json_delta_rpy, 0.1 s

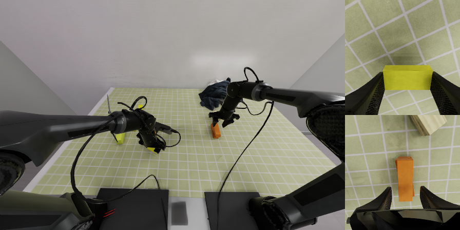R 344 -237 76, -1 0 -100, -10 -99 0, 47. L 227 118 40, 0 -1 -100, -45 -89 0, 58. Camera 16 28 504, 68 -1 -73, -1 -100 1

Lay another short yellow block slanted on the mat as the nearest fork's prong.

{"right": {"position": {"x": -0.4, "y": 0.0, "z": -3.9}, "rotation": {"roll": 0.0, "pitch": -0.2, "yaw": 0.0}, "grip": 0.46}, "left": {"position": {"x": 0.0, "y": 0.3, "z": -3.1}, "grip": 0.18}}
